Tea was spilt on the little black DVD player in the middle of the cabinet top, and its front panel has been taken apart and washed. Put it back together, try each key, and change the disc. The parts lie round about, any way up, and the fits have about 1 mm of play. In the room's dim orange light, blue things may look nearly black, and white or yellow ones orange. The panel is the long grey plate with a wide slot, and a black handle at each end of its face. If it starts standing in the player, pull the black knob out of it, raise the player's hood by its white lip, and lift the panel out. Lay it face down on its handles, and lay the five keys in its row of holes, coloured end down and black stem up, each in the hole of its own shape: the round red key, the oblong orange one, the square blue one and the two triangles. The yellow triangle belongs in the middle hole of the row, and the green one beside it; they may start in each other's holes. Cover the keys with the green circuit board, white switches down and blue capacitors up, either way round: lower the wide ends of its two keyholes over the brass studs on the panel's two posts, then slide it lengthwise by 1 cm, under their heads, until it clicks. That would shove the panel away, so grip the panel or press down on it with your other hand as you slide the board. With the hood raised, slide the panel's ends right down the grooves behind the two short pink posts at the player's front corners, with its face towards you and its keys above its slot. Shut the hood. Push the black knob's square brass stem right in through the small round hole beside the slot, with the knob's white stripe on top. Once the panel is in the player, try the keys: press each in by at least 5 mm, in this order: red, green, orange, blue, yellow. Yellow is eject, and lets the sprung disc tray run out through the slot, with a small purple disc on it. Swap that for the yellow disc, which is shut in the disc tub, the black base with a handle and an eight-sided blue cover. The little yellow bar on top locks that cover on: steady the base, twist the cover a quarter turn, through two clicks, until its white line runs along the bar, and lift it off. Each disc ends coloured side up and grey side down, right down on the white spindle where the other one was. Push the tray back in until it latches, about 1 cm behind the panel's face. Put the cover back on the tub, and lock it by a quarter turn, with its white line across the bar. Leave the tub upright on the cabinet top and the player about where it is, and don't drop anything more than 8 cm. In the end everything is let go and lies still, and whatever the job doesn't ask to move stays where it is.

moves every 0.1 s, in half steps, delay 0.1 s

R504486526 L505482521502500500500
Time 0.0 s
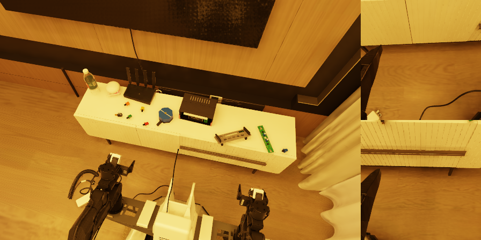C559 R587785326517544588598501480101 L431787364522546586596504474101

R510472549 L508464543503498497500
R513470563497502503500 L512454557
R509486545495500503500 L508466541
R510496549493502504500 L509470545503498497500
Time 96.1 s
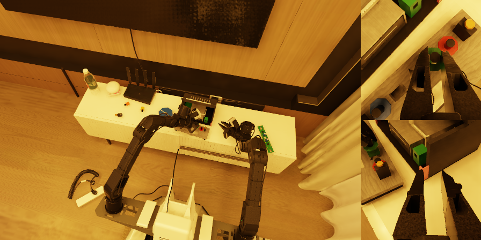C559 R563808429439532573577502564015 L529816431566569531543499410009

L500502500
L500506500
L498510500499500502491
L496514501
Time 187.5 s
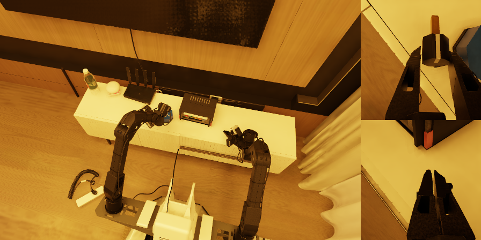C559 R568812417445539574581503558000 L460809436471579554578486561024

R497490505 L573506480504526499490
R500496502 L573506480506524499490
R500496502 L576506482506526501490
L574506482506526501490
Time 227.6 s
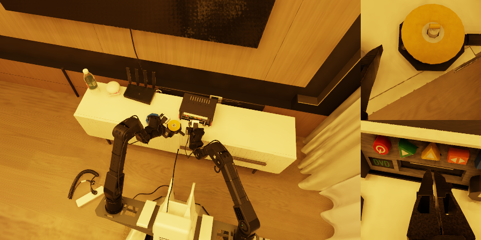C559 R526818438508527596600500491000 L486816428552562559575500434100

R523486503
R519488502
R516488508
R509488512
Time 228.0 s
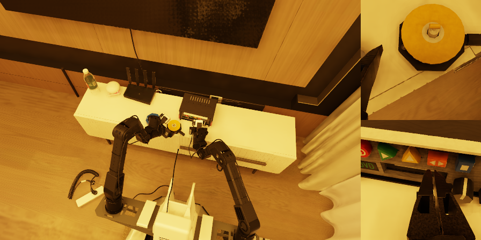C559 R531818438509527596600500491000 L486816428552562559575500434100

R506490509
R502492510
R498494511
R499492513
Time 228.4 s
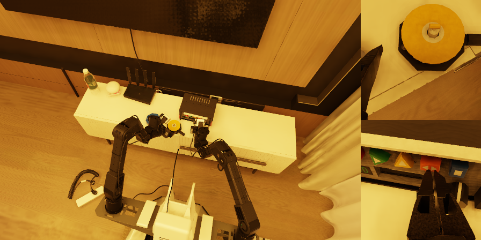C559 R533817440509527596600500491000 L486816428552562559575500434100

R498492511
R498496509
R498496509
R498494507
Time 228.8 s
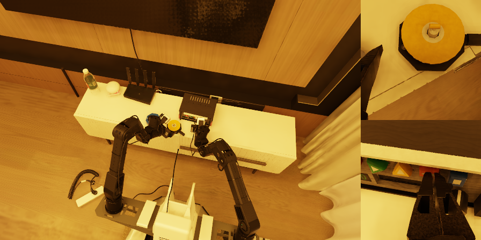C559 R533817442509526596600500491000 L486816428552562559575500434100

R497494503
R496494501
R496494501
R496494501
R496496501
R496496501
R496496501
hold
R497496497
R498494492
R496498484
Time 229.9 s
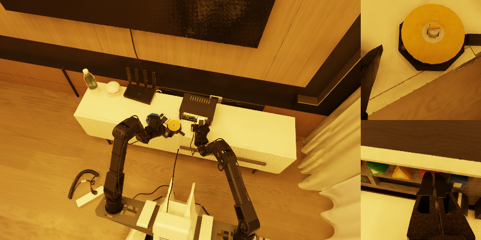C559 R533817442509526596600500491000 L486816428552562559575500434100

R495498481
R492498477
R493498473
R500500473
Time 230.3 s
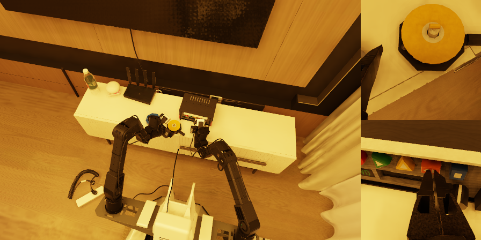C559 R532817439508526596600501491000 L486816428552562559575500434100

R507500478
R517500484
R522498490
R521498493
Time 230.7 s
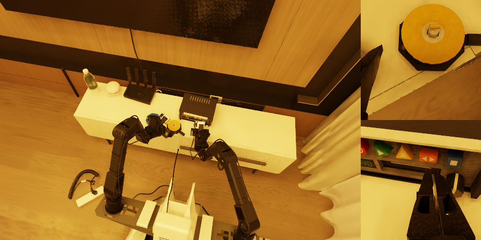C559 R533817435508526596600501492000 L486816428552562559575500434100

R522498499
R521500501
R521500501
R516500500
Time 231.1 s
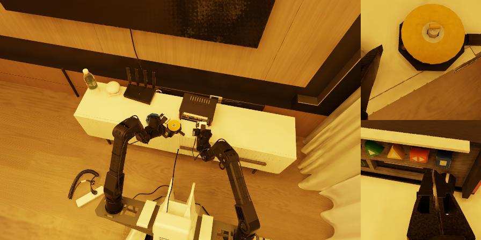C559 R536817435508526596600500492000 L486816428552562559575500434100

R513500503
R512500505
R509500504
R506500501
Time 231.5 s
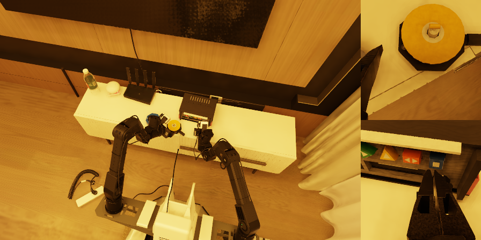C559 R537817435508526596600500492000 L486816428552562559575500434100

hold
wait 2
R503502503
R504504507
R505504511
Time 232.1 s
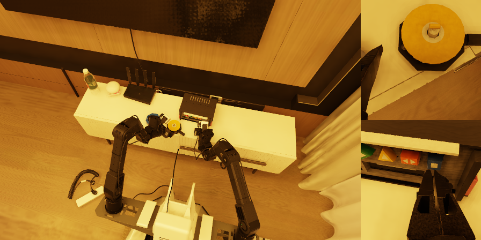C559 R538816436508526596600500492000 L486816428552562559575500434100

R505504513
R505504513
R505506511
R504506509
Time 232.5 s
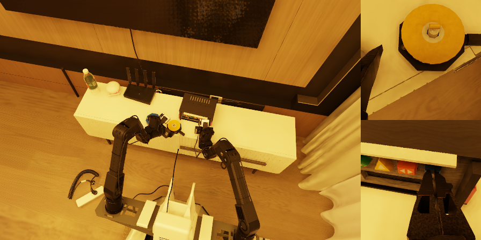C559 R539815438508525596600501491000 L486816428552562559575500434100

R504506509
R502506508
R504506507
R503506503
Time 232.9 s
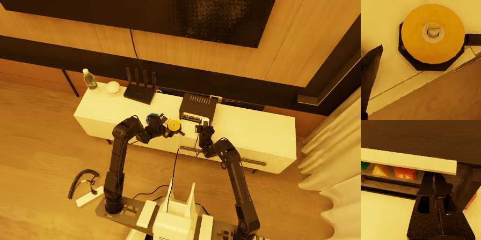C559 R539815440508525596600501491000 L486816428552562559575500434100

R502506501
R502506500
R502506500
R502506500
R502506500
R502506500
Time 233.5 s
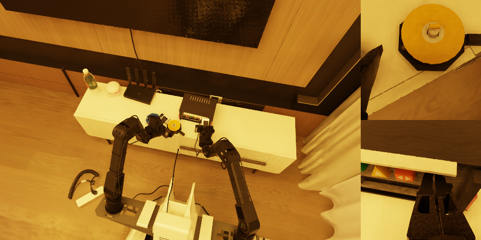C559 R539816440508525596600501491000 L486816428552562559575500434100

hold
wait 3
R500498502
R501498504
hold
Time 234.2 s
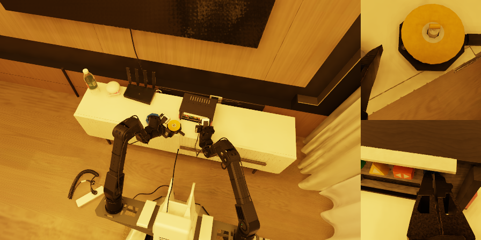C559 R540817440508526596600500491000 L486816428552562559575500434100

hold
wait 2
R499498494
R496494491
R494496483
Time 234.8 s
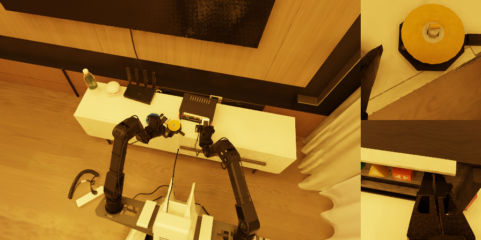C559 R540817440508526596600500491000 L486816428552562559575500434100

R493496479
R489496478
R480496478
R468498485
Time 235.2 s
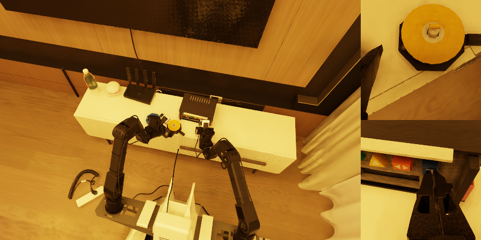C559 R539817437509526596600501491000 L486816428552562559575500434100

R457502492
R447502502
R444504507
R458506504
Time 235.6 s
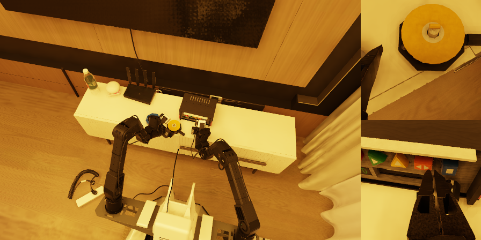C559 R533816437509525596599501490000 L486816428552562559575500434100

R466506506
R474504510
R478502510
R484502510
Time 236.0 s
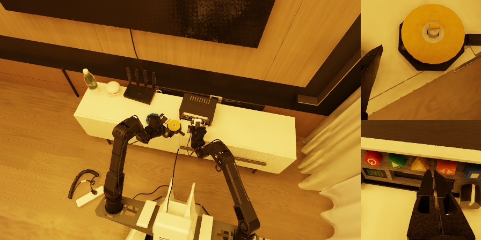C559 R528816440509525596600502490000 L486816428552562559575500434100

R488504511
R492504508
R495504505
R498504507
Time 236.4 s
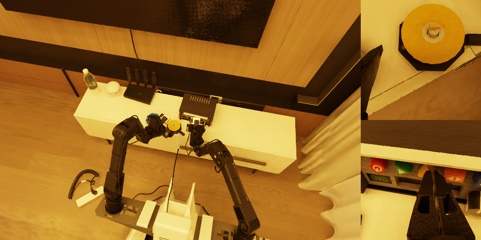C559 R526816442509525596600502491000 L486816428552562559575500434100

R498504509
R498502509
R499504506
R501502506
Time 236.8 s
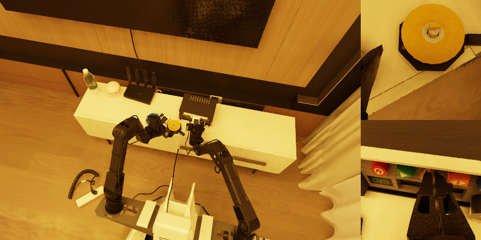C559 R526816443509525596600501491000 L486816428552562559575500434100

R501502504
hold
hold
hold
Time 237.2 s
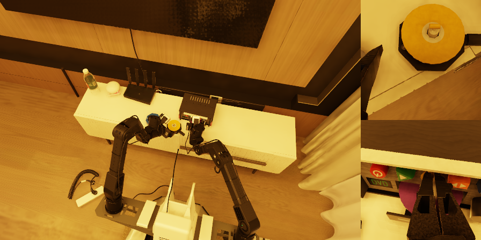C559 R526816444508525596600501491000 L486816428552562559575500434100

hold
hold
hold
hold
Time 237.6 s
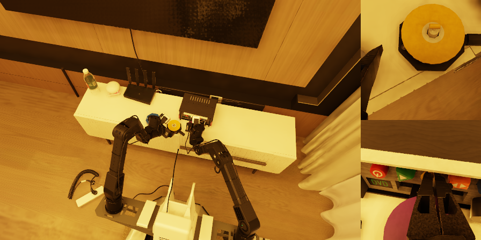C559 R526816444508525596600501491000 L486816428552562559575500434100

R500502502
hold
hold
hold
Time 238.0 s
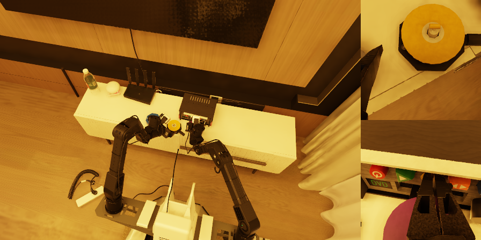C559 R526816444508525596600501491000 L486816428552562559575500434100

hold
hold
R494498475498500499500
R488494449496502499500
R483494436484504502500
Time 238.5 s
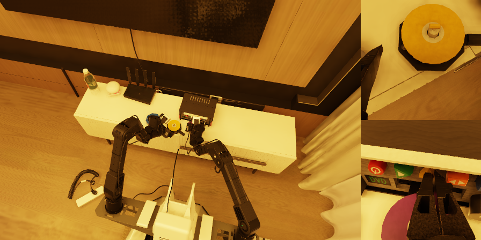C559 R527818442509527596600500490000 L486816428552562559575500434100

R473488441477506506500
R481478463485504506500
R483478473487506505540
R487488472483508504540
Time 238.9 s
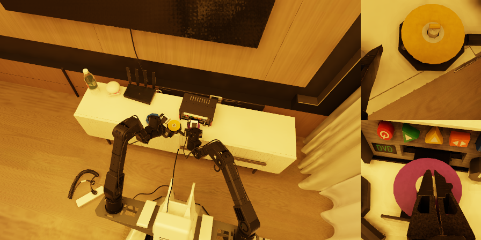C559 R524819432512539591599500486005 L486816428552562559575500434100

R485490473483508504540
R486482485491504504540
R489482490495502503540
R493486487492504502540
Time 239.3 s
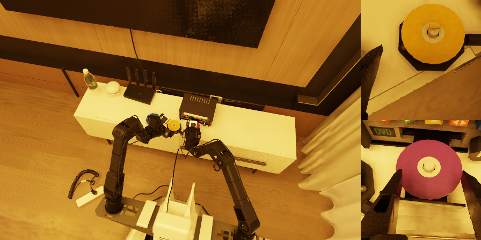C559 R522819428516550585598500482073 L486816428552562559575500434100

R490490484490506502528
R488486486492504502513
R488486486492504502500
R491488488493504504500
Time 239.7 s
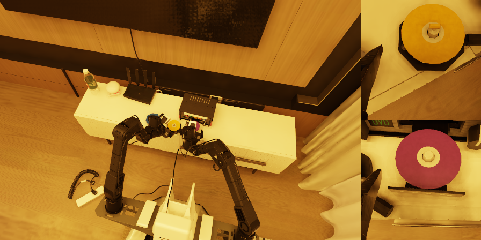C559 R522820425518556581598499479099 L486816428552562559575500434100

R490486494
R494486499
R496486501
R496488499
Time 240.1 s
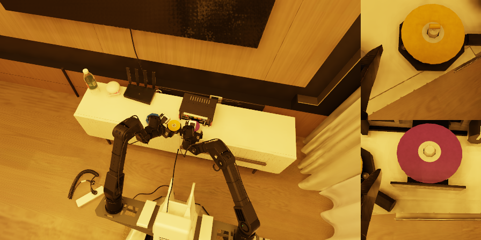C559 R521820424518558579598499478100 L486816428552562559575500434100

R496488499
R496492499
hold
hold
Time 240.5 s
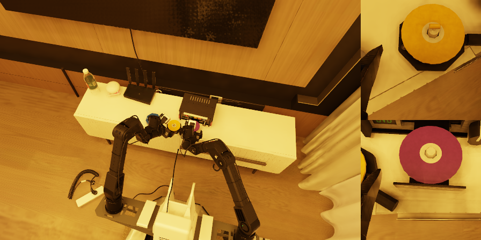C559 R520818424518558579598500478100 L486816428552562559575500434100

hold
R506518523500500500494 L500500500500500500495
R511538545500500500494 L500500500500500500494
R511536536
R514540523
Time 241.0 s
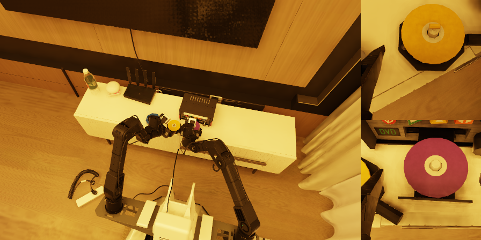C559 R521819429518557581597502477095 L486816428552562559575500434095

R507534521
R507530527
R509530529
R509526520 L513518511
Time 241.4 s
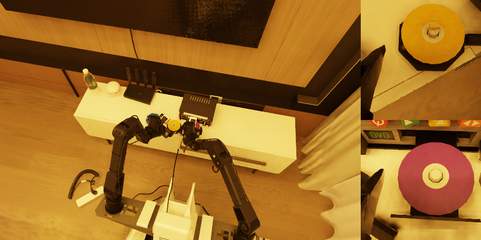C559 R522823433518557580597502477094 L486816428552562559575500434095

R504520509 L524530521
R503514503 L521532520
R502510501500498498460 L517524519
R502508501500498498460 L517516521
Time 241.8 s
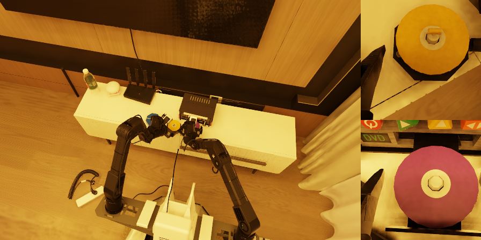C559 R523826435518557580597501477088 L489821430552562558575500433095

R502508500500498500460 L512510516
R500502500500500500460 L511510512
R498496500500500500460 L511512510
R498492500500500500460 L511512512
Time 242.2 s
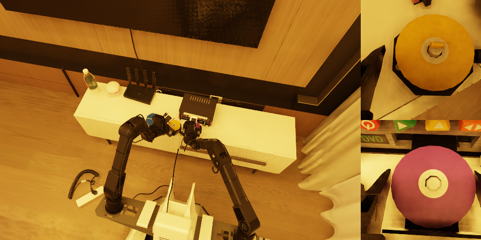C559 R523826435518557580597501477080 L492823433552561559575500434095

R499490502 L509512510
R500486500 L506508507
R501482498 L505506503
R501480498 L502504501
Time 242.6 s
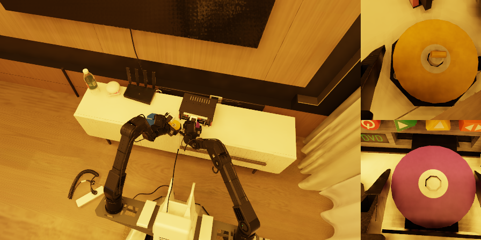C559 R523825435518558580597500477080 L493825435552561559575500434095

R500484500 L502502501500500500460
R500490500 L500502502500500500460
R500496500 L500502500500498500460
R500496500 L500502500500498500460
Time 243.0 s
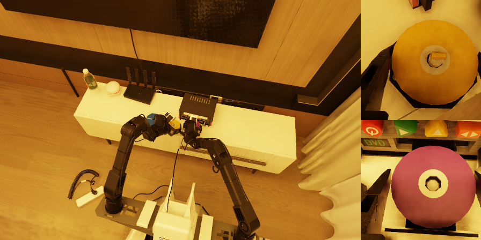C559 R523823435518557580597501477080 L493825435552561559575500434080

R500496500 L500502500500500500460
R500496500 L500502500498500500460
R500496500
hold
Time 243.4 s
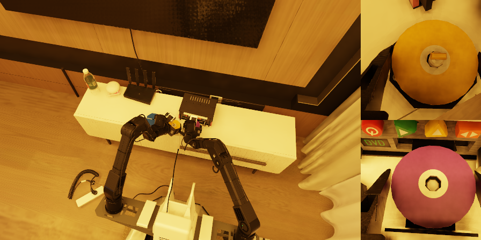C559 R523823435518557580597501477080 L493825435552561559575500434080

hold
hold
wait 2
R503488479498496500490 L500494500
R505476460498494500490 L500488500
